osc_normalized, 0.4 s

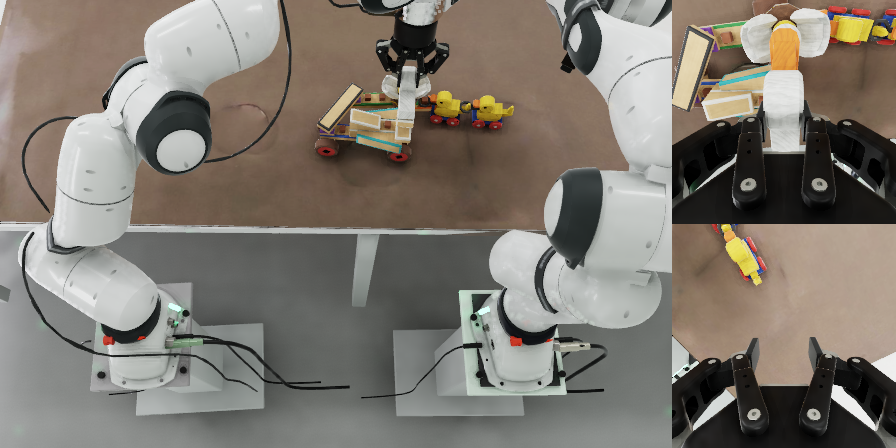R 444 -478 218, 1 0 -100, 84 -55 0, 55. L 405 -157 194, -16 -1 -99, -9 -100 2, 32. Camera -275 -21 1153, 36 0 -93, 1 -100 0

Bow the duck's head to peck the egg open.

[0.000, 0.000, 0.000, 0.000, 0.000, 0.000, -0.28, -0.059, 0.005, 0.031, -0.022, -0.225, 0.004, 1.00]
